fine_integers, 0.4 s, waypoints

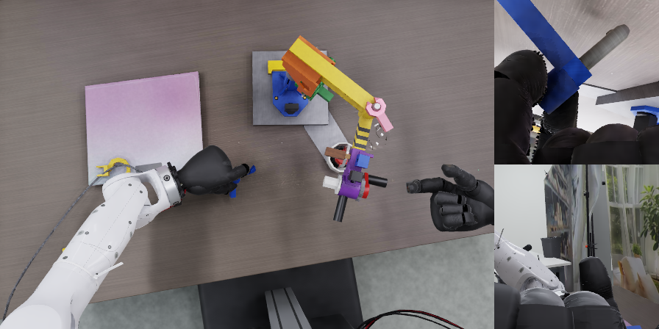R 333 -240 349, 74 50 44, 29 -84 46, 43, tips 1 -114 200, 7 -173 196, -2 -123 118, 10 -123 107, 23 -120 99. L 402 63 69, -46 -60 -65, 77 -64 4, 13, tips -15 129 193, -17 150 191, -27 122 116, -12 121 111, 6 120 104. Camera 347 50 1167, 8 -1 -100, -16 -99 0
33313,-23955,34876,-13777,-8748,-26304,4337,124,-11352,19958,745,-17282,19561,-250,-12261,11822,1008,-12296,10729,2344,-12036,9895,40225,6284,6865,23182,10711,-10340,1283,-1533,12908,19305,-1672,15037,19066,-2741,12225,11650,-1182,12061,11140,610,11954,10357

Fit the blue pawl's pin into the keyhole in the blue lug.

33347,-23963,34837,-13822,-8749,-26285,4512,151,-11363,19952,763,-17254,19550,-254,-12263,11819,1008,-12296,10729,2353,-12031,9906,40366,6021,7865,23092,10540,-10365,0,-1553,12886,19317,-1688,15071,19087,-2748,12231,11645,-1182,12062,11140,609,11954,10356
